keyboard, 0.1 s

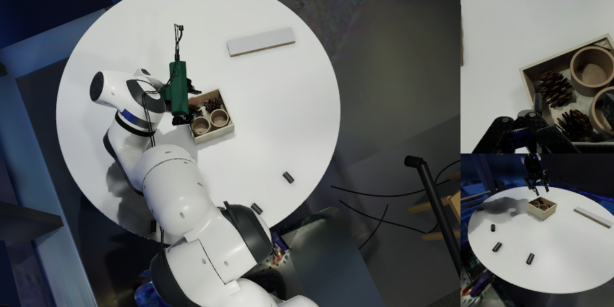R -92 1099 439, 61 77 18, 4 20 -98, 63. Camera 1212, 0 97 25, 100 0 0

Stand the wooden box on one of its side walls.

> a2 s1 k2 q3 l1 x1
